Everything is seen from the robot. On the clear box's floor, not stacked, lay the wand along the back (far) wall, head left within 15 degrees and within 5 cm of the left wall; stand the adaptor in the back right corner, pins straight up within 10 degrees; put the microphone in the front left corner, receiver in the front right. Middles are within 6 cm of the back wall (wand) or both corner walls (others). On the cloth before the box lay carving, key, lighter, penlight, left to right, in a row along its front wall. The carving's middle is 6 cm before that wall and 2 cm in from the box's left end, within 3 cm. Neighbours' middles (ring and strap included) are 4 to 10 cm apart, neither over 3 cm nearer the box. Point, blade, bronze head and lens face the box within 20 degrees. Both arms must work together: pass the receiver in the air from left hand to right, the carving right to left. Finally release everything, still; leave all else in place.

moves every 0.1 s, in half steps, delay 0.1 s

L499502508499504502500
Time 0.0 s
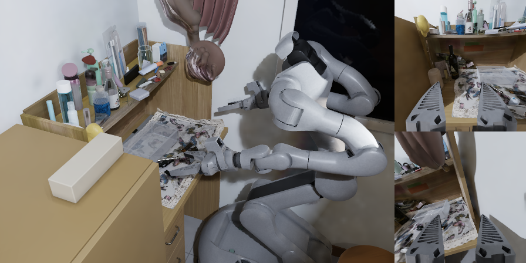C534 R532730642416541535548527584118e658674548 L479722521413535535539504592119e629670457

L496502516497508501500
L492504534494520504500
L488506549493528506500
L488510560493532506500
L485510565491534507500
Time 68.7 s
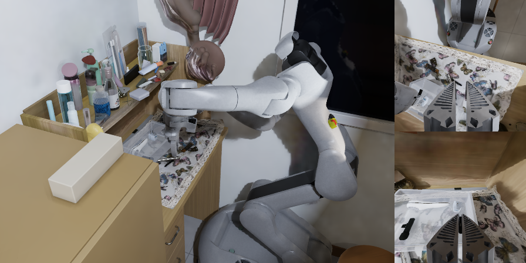C534 R455760629448576540551490585007e572707573 L474747570499598517488517402031e487616484

R496516498498504495500 L490502487490490498500
R498510504500504496500 L493502486492492499500
R498512504500502496500 L492504484490492498500
R497510501497502497500e490502513 L494504484491490496500
R498508499e493502512 L494504489493492497500
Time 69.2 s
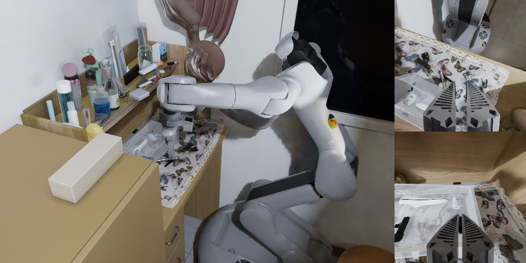C534 R455765628453579539553490584007e569705572 L470748565499600507496507400032e487616489

R500506511 L495502491494494498500
R500506504 L499502493494494498500
R500506504501500498500 L499502493494494498500e502486520
R501506503 L497502492494494498500e503482523
R500506504499500497500 L493496497496494500500
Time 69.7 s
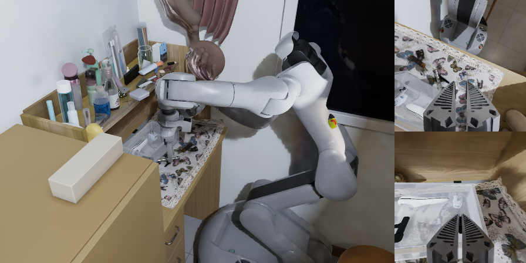C534 R455767628454580539554490584007e568705574 L469749562500600501500501400032e486615492

R500504504 L496496500
R500500500501500498514
R499500497500500500511
R500500500500500500507
hold
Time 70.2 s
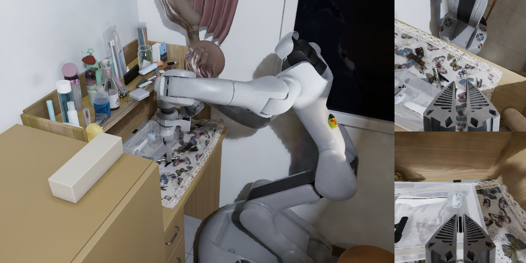C534 R455767629455581539554490584016e567705574 L468748562500600500502500400032e487614494

hold
hold
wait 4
R503492499
R506484496
R514462493505498504500
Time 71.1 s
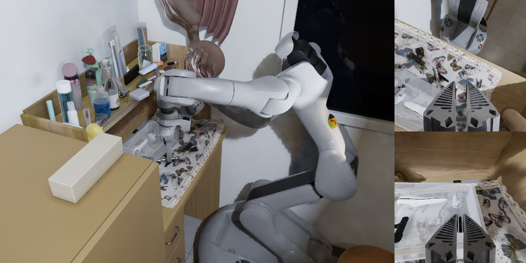C534 R455766628455580538554490584016e568705574 L469748562500600500503500400032e487614494

R519444491507498509500
R529432488510494517500
R535424489515492521500
R551446487516490520513
R558466477512488518513
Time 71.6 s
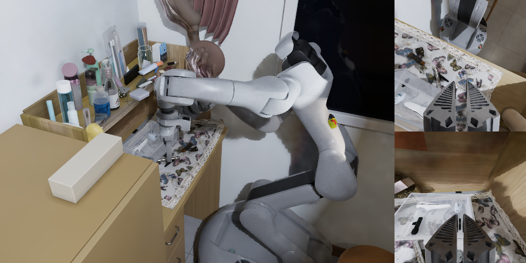C534 R460748625442569542551490586019e581712574 L469748562500600500503500400032e487614494

R551484478507490514508e599526503
R546494478505492509515e583516498
R543500475504492506514
R536502481504492506508
R530502486502494505500
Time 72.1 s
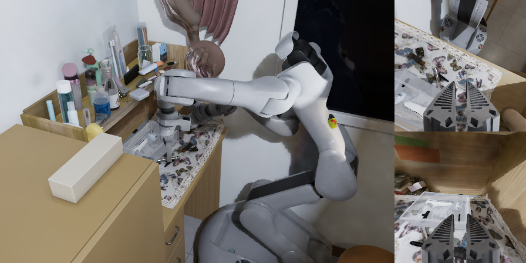C534 R471744619431560541544490589039e602718576 L469748562500600500503500400032e487614494

R524502489e542500498
R518500488501496503500e534498492
R513500486501496503506
R512502488501498503506
R510500491
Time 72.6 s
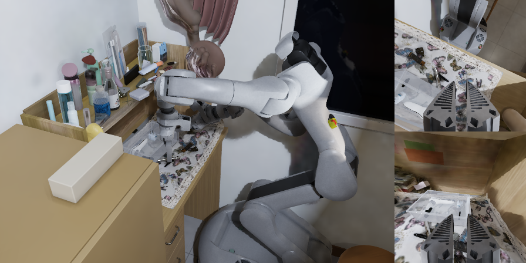C534 R476743617428557540542489590043e611718577 L469748562500600500503500400032e487614494

R511500494499498502500
R511498494
R510500491501498503500
R506500492
R503502497
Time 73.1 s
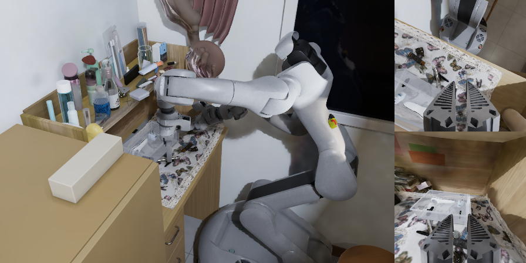C534 R478743615427556539541490591044e616718578 L469748562500600500503500400032e487614494

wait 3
Re502500501
R501504498498496499500e504500500
R503510497498494499500e510498496
R508516501496494498500e518496494
R511520500494492500500e522494494
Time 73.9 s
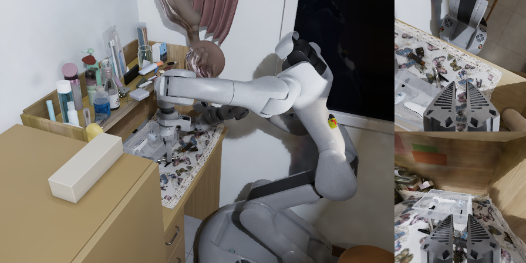C534 R478744614425556536537491592044e618718578 L469748562500600500503500400032e487614494

R515520500494492500500e527494492
R519524497494490500500e532492492
R521526496494488498500e534490491
R528528495494486498500e534488491
R534528492495486496500e537488490
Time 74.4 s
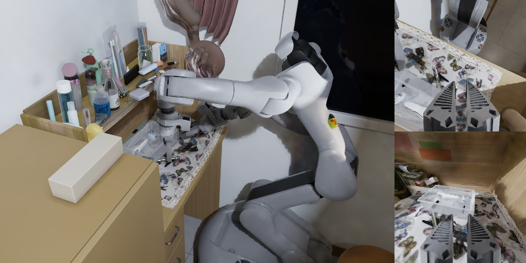C534 R482749613422558526528495596044e625716576 L469748562500600500503500400032e487614494

R541530491496486494500e536486491
R543530490494484493500e536486491
R546528489494484493500e534486491
R547526487496486494500e532486492
R546524489497488492500e529486493
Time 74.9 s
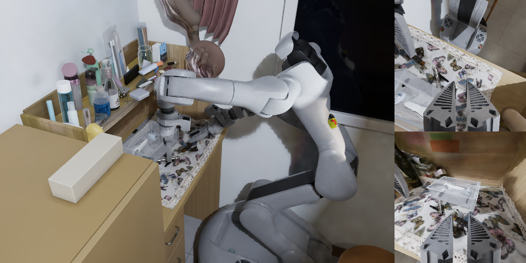C534 R492756611423562512514498599044e633713574 L469748562500600500503500400032e487614494

R545524491497488492500e524488495
R540520493497490492500e519490495
R531514494498494495500e514492497
R519508497e510496498
R508504501e503498499
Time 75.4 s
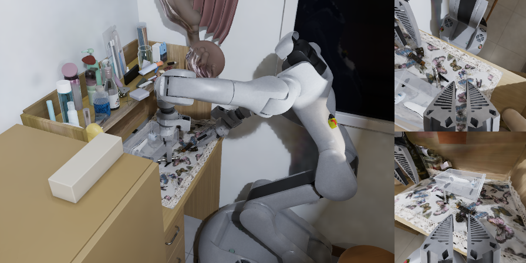C534 R501761608425567504505500600044e638711572 L469748562500600500503500400032e487614494

hold
hold
hold
hold
hold
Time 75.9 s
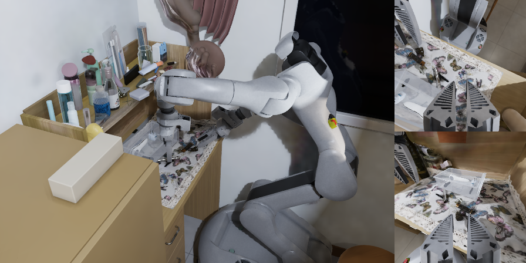C534 R501761608426567504505500600044e639710572 L469748562500600500503500400032e487614494

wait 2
R498504499
R496510498
R493522497499498497500
R489528500
R487528501
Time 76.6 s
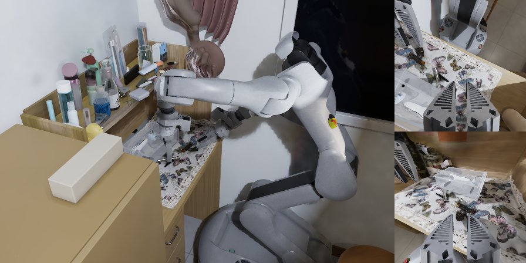C534 R500763608426567503504500600044e638710572 L469748562500600500503500400032e487614494

R485528500
R488522502e488500486
R492518503e490498487
R495512502
R497510503
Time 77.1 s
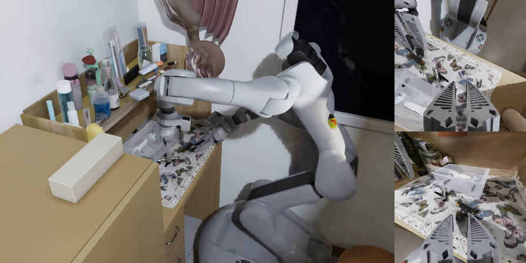C534 R497769607426567503504501600044e635711571 L469748562500600500503500400032e487614494

R498506504500500500495
R498502504500500500495
R500502500500500500493
R501502498501500498493
R501504498501500498493
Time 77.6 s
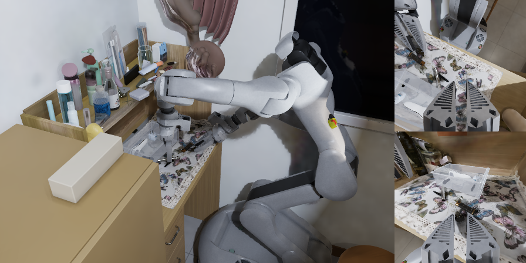C534 R497769608426567503504501600036e635711571 L469748562500600500503500400032e487614494

R500502500500500500493
R501502503502500501493
R501502503500500500493
R502502501501500498493
R502502501500500500495
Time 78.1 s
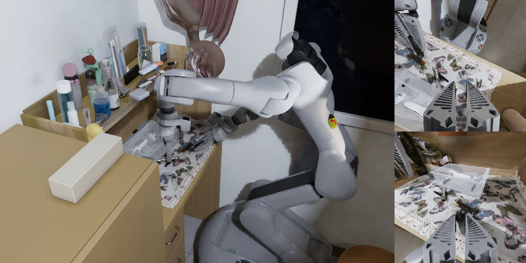C534 R497769608426567503504500600027e635711571 L469748562500600500503500400032e487614494

R503502499500500500495
R504494500500500500507
R507486499
R512470498
R515460495
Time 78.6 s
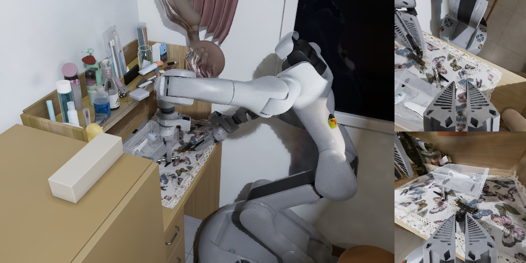C534 R498768608426567503505500600027e636711571 L469748562500600500503500400032e487614494

R514466497
R510474496
R504486495
R500494496e498496490
R499496497e496498490
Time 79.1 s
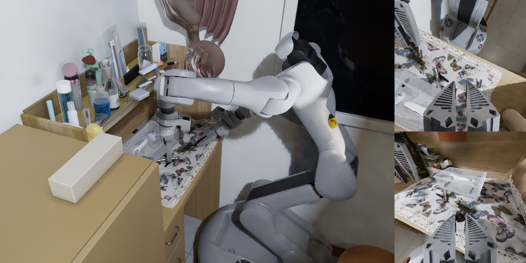C534 R501762608426567503505500600027e638710572 L469748562500600500503500400032e487614494

R498496495
R498496495
R497498497
R497498497
hold
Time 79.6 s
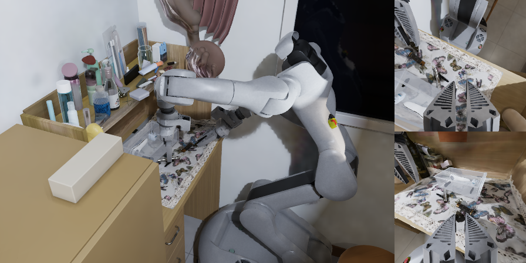C534 R501762608426567503504500600027e637710570 L469748562500600500503500400032e487614495

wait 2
R497496501 L503500508
R497494503500500504500 L506502516503500499500
R492488508500500511500e513486484 L518504536503498497500
R492488514501502513500 L525506549504496495500
R491488511500502515500 L531508561506496496505
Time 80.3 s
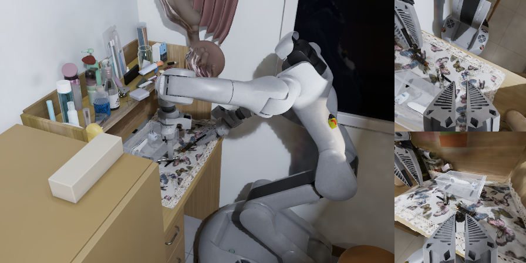C534 R499759608422563503504500600027e639709569 L470748567501600502504502400032e487614497

R493488512500502515500 L531508565507496494505
R496494509501500509500 L523506544504498495500
R499498508 L523508544503498497500
R497496507500502504500 L529506560506496496500e501506539
R496494505 L524506547504496495500
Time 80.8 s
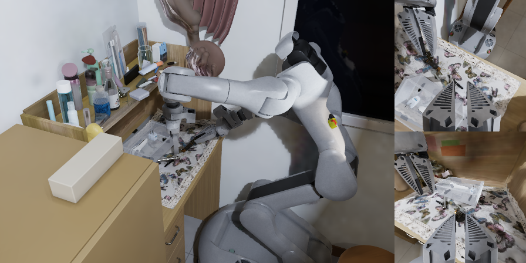C534 R497757610417556503504500600027e642706566 L476749580504600506507506400036e486616505

R502500505e508502512 L522506546504498495500
R502500505e508506516 L527506559506496496500
R503502508 L523508544503498497500
R501500507 L523508542504498495500
R500500506 L525506548504496495500
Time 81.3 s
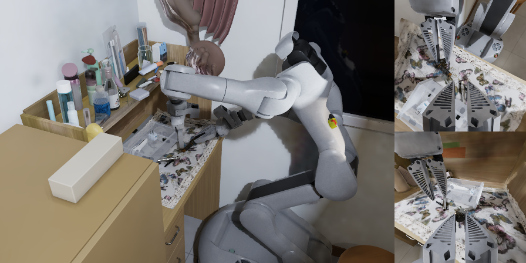C534 R497757610416555503504500600027e643706567 L481750593507599510509510401036e486618513

R500498504 L524506545504496495500
R500498504 L515504526
L512504523
L513504525
L514504523503498497500
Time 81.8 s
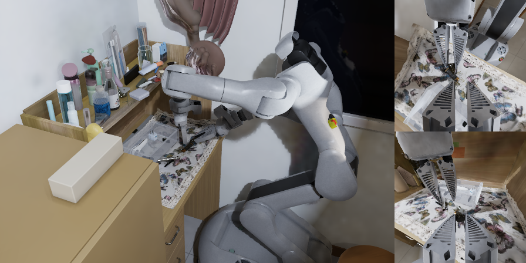C534 R497757610417555504505500600027e643706568 L485751601509599513512512401036e487620518

L512504518
L510502517
L509502515
L508502512
L508502512502498496500
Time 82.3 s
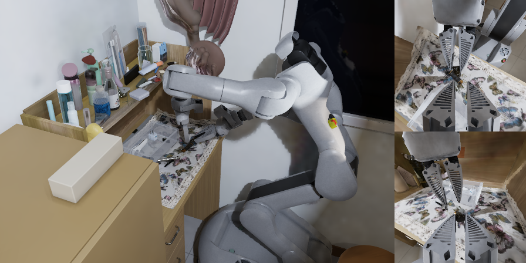C534 R497757611417555504505500600027e643706568 L487751605509599514512513402036e487622520

L509502510
L509502510
L508502508
L507502505
L506502502
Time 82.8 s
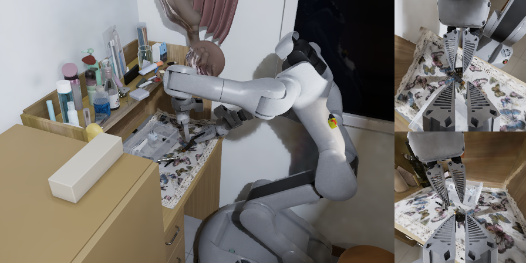C534 R497757611417555504505500600027e643706568 L487751607510598515513513402036e488622522

L504500500
L504500500
L504500500
L504500500
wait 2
L506506502
L507512503
L511518505
L508520506
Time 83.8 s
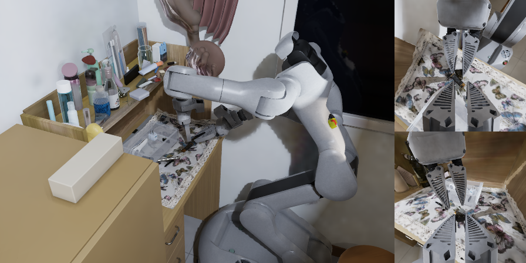C534 R497757611417555504505500600027e643706568 L489753608511598515513513402036e488623522

L508520506
L503514503
L499512502
L498512504
L498512504
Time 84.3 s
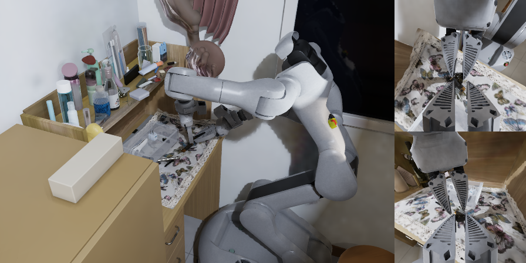C534 R497757611417555504505500600027e643706568 L492756608512598515514513402036e488625524

L498512504
L495510502
L495508502
L495508502
L495506502501500503495
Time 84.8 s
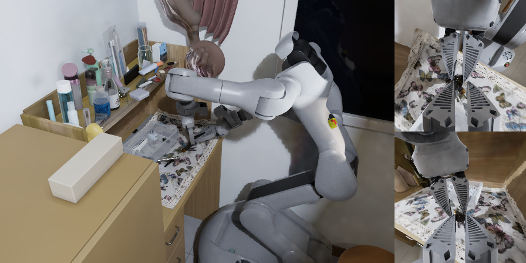C534 R497757611417555504505500600027e643706568 L493758609512598515514513402036e488626525

L493504501501500503495
L493502501499500502493
L491502501499500502493
L494502500499500502493
L496502498499502502493
